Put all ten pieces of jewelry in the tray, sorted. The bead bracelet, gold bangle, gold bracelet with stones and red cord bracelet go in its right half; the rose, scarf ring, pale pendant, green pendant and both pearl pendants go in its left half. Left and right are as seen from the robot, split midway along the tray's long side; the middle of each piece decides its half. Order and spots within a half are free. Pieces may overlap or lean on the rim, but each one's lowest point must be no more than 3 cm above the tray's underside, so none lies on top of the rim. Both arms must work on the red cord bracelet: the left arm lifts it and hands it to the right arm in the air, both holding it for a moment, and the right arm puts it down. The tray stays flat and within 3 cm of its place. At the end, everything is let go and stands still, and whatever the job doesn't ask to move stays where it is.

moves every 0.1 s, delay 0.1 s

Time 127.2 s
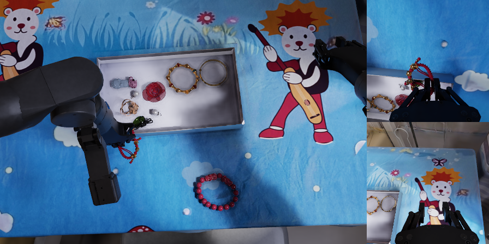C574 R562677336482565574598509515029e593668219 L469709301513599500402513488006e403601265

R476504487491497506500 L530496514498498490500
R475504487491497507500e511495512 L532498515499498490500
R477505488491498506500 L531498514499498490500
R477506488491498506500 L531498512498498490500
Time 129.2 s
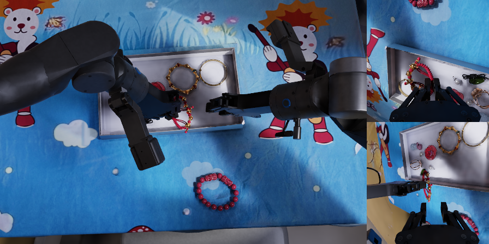C574 R512690310436575514576565502026e604660241 L494706313542591499411542482006e410608272

R490509500495499503500
R492507500496500503500e503495509
R493505500497499503500e506494508
R496506500498499501500
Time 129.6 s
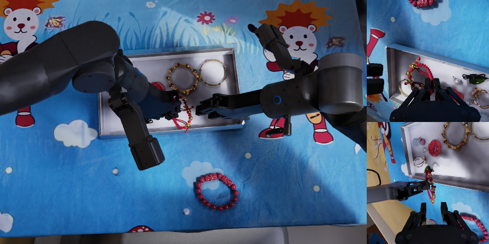C574 R508693310432573508573569498026e603660244 L494706313542591499411542482006e410608272

R494505500498499502500
R493505499497499502500
R495505500497500501500
R497502500
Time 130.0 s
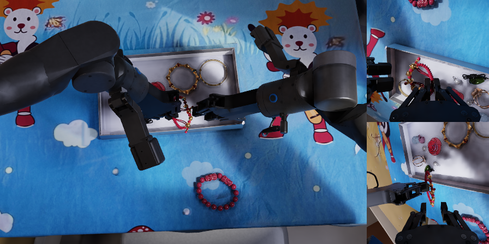C574 R506695310430571505571570496026e602660245 L494706313542591499411542482006e410608272

hold
hold
hold
R495505501
R491509502
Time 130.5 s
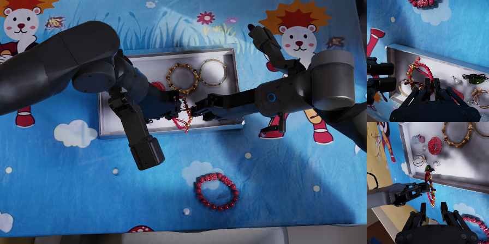C574 R506696310430571504571570496026e602660245 L494706313542591499411542482006e410608272

R490509502
R493507502
R496503501
R496503501
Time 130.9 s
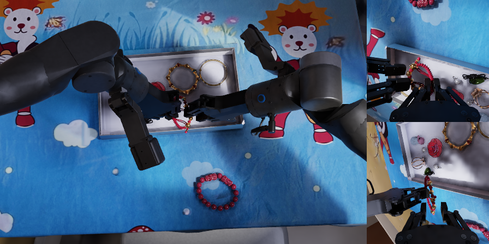C574 R503699311430571504571570496026e599661246 L494706313542591499411542482006e410608272

R495504501
R494505500
R494505500
R495504500
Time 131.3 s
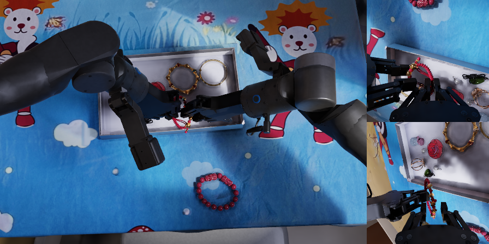C574 R501701311430572504571570496026e597662246 L494706313542591499411542482006e410608272

R497502499501499501495
R498501499501500501495
R499501499500500500490
R500499500500500500490e503498503
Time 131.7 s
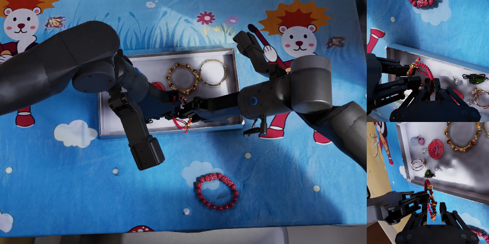C574 R500702311430571505571570496020e596662246 L494706313542591499411542482006e410608272

R500499500500500500491
R501500500500500500493
R499499500500500500494
R500499501500500500495
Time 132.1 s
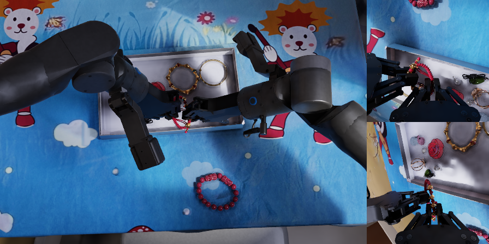C574 R500702311430571504571570496008e597662247 L494706313542591499411542482006e410608272

R500499501500500501495
R499499500500500501495
R499499500500500500495
R500499501500500500505
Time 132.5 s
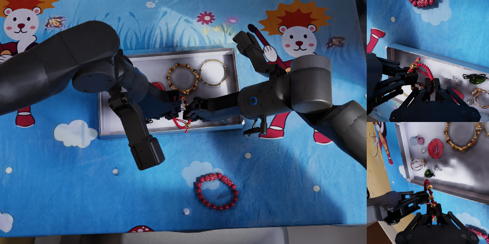C574 R500702311430571504571570496007e597662247 L494706313543591499411542482006e410608272

hold
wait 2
L500500500500500500514
L500500500500500500510
L500500499500500500506
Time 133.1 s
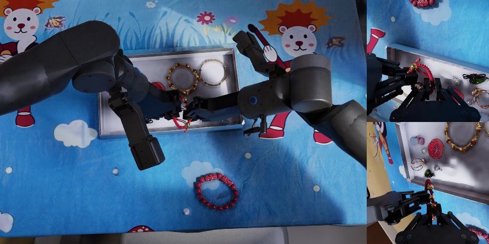C574 R500702311430571504571570496006e597662247 L494706313542591499411542482013e410608272

hold
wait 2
L492487501
L485474502
L476474505
